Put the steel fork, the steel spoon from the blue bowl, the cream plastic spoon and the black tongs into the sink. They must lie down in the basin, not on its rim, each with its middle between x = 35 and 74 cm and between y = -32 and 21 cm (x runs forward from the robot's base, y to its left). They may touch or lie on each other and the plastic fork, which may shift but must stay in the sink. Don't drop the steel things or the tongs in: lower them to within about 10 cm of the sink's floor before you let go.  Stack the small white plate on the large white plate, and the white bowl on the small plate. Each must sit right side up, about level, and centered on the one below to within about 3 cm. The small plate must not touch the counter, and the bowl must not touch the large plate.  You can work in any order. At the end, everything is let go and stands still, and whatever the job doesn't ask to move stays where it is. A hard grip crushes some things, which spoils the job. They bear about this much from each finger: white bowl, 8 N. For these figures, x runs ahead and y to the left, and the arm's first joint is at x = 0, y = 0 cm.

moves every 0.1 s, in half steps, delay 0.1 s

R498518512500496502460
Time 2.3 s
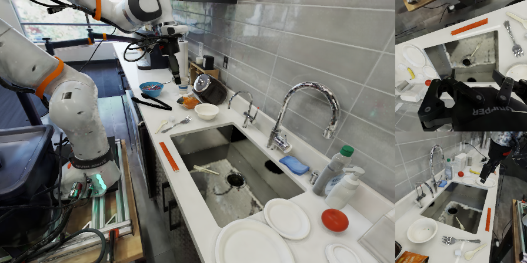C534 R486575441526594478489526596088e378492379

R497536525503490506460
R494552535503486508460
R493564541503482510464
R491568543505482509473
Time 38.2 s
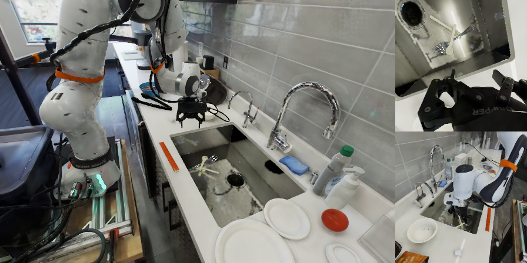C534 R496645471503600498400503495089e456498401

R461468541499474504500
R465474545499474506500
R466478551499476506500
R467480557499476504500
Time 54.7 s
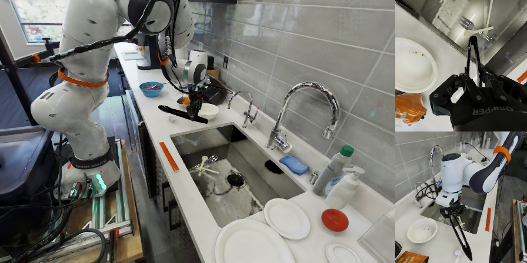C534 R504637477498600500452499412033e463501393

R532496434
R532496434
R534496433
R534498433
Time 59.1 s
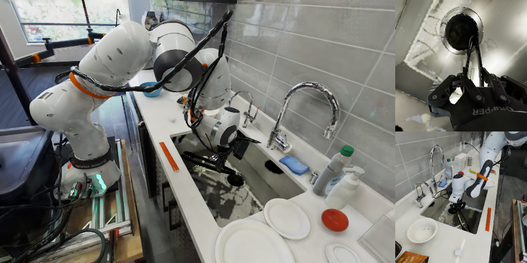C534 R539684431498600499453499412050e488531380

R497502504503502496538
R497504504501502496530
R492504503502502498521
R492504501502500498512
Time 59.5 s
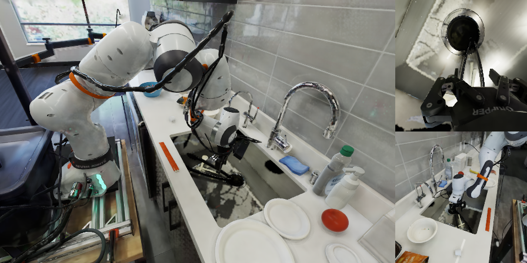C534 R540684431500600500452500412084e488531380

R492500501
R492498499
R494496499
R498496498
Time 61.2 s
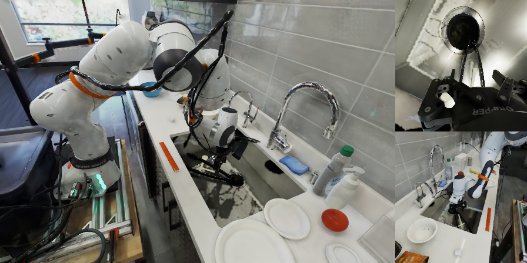C534 R539684432501600501452501412089e487529380

R490408513500502502460
R472384534502518504460
R453378544505532507464
R433390559505544511474
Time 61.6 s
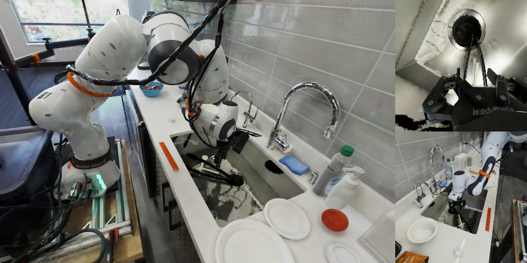C534 R538672437502600505447505416058e483523380

R420404567506548513483
R416412573508550515492
R419414575508552515500
R423414576510554513500
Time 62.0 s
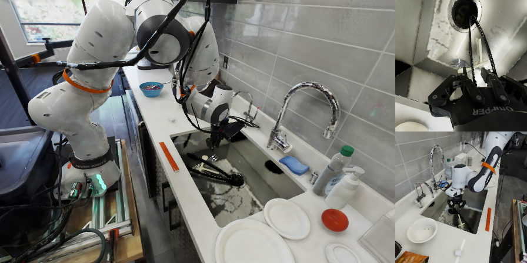C534 R527659450498599510428506431040e476512382

R427414576510554513500
R429412577509554511500
R431410579511554509500
R434410581513554508500
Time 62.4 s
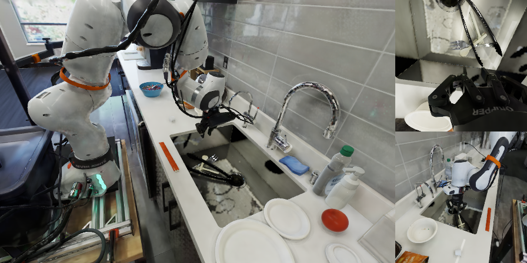C534 R516647463495599516412503453040e468505385

R436410583513554506500
R441414578511550507500
R447418573511548505500
R456428564511542505500
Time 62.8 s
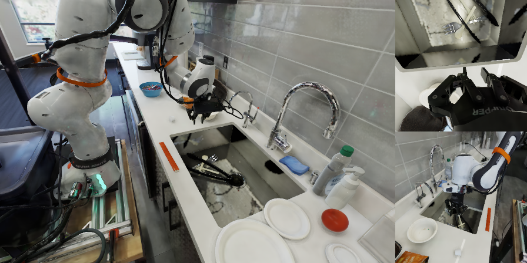C534 R506636476496597523403501477040e460498389

R465438557508538503500
R472448554508534503500
R477452555508532503500
R476456564508532503500
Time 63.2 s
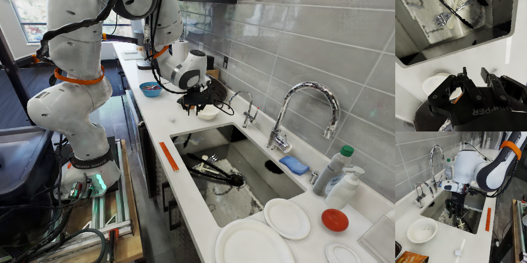C534 R499630483498596527400499495040e453494392

R474458570510532503500
R473460574510530503500
R473462576508528503500
R477468575508526503500
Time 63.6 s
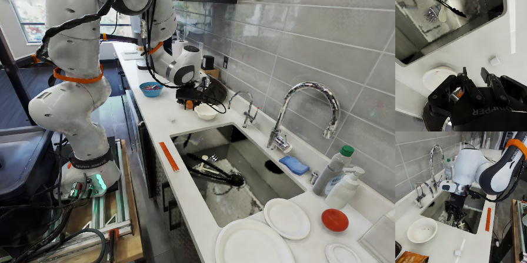C534 R494626491500595530400497509041e450493395

R480470579508526503500
R484472583508524503500
R487474586508524503500
R489478588508524503500
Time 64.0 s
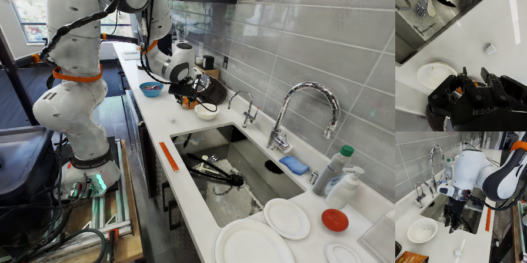C534 R489625500502595532402495521041e448493400

R491482590508522501500
R489488590508522503500
R487494590508522503500
R487498592509520505500
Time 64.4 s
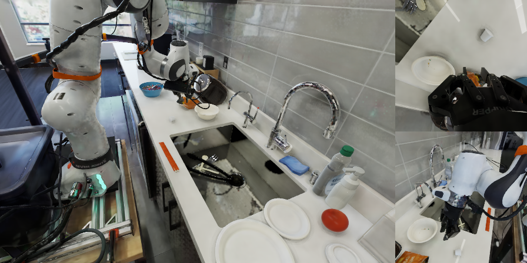C534 R486623510507594534406495533041e446494405

R485504593507520507500
R486506595507520507500
R488510594507520507500
R488512594507520507500
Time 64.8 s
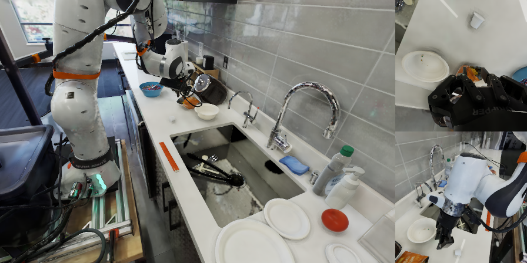C534 R483623520509593536410492542041e445496411

R486514595507520507500
R485516593507520507500
R485518593507520505500
R485520593507520505500
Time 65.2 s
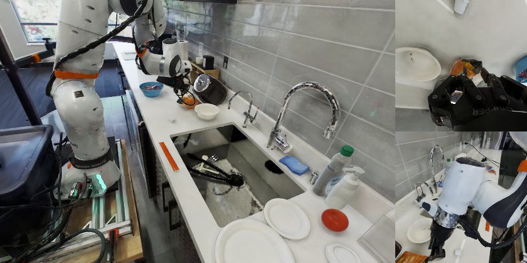C534 R480623530511592539415489551041e444499418

R485520593505520505500
R485522593505520505500
R485524593505520505500
R487526590503520506500
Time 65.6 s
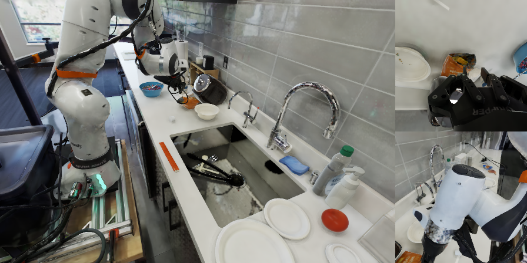C534 R476623541513590541421485560041e442502425

R485528589503520506500
R487528588502520504500
R487530586500522504500
R485532587500522504500
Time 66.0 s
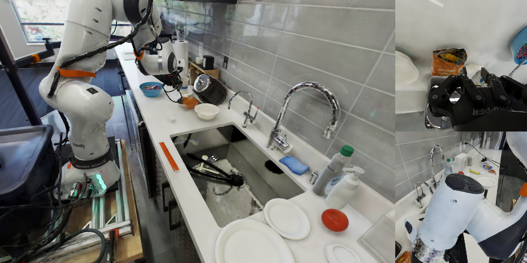C534 R473623552516589543429480567041e439506432

R485532587499520504500
R484534585496520502500
R486534582496520502500
R486536582496522502500
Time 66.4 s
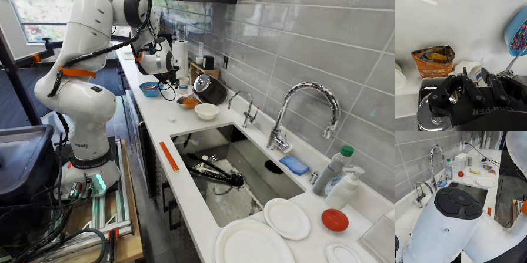C534 R469623562518588544437476574041e435510438

R486536582496522502500
R486538582496522502500
R484538583496522502500
R482538583498522502500
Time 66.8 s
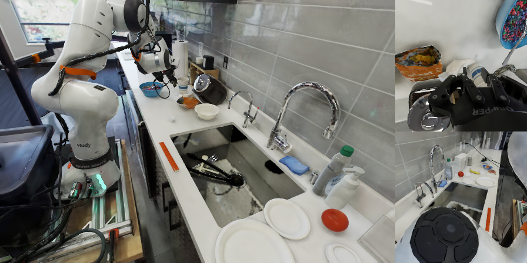C534 R466624572521587544445473579041e432516444

R480540583498522502500
R476540582496522502500
R473540578497522504500
R467538577498522502500
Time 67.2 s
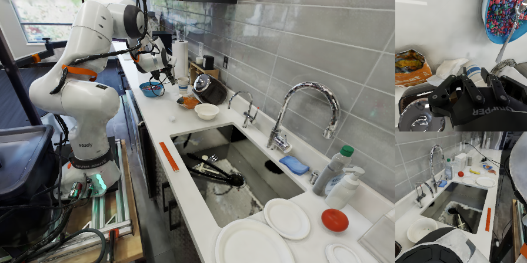C534 R462624582525586544454471584041e428522450

R465538575500520500500
R459538572502518498500
R454538568501516496500
R453538560501514496500
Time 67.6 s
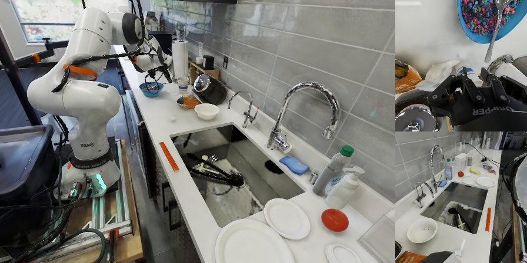C534 R457624592529584545462467586041e423529455

R458536552501512494500
R465536543499510494500
R479536529497508494500
R485536524495506495500
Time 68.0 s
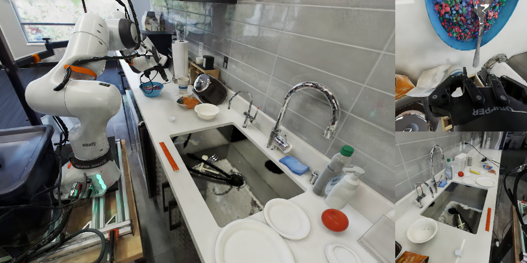C534 R450624598532582547465464586041e418534458

R488534520496506497500
R488534518496506497500
R486536516495506495500
R484536514495504495500
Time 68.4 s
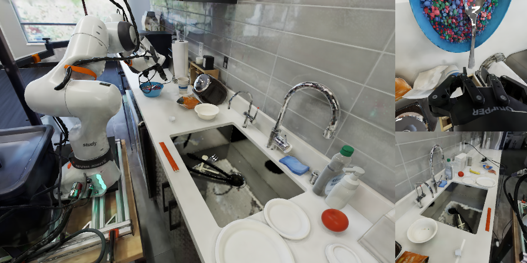C534 R449624601534581548467462586041e416537459

R482538514493504495500
R483538512493504495500
R489536507493504495500
R495536505494504497500
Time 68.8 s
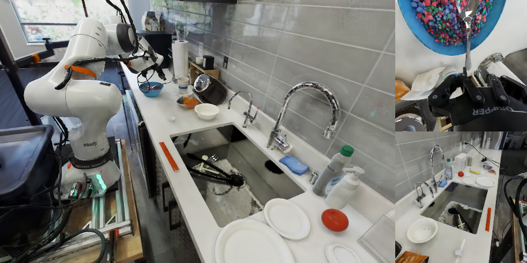C534 R447624603535580549468461586041e415539460

R496538500492502497500
R498538498492502497500
R498538498492502497500
R498538498492502497500
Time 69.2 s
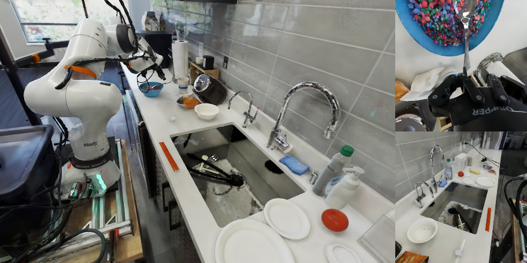C534 R447624603536580548468462587041e414540460

R496532500494500497500
R496520502
R497508504
R499498504
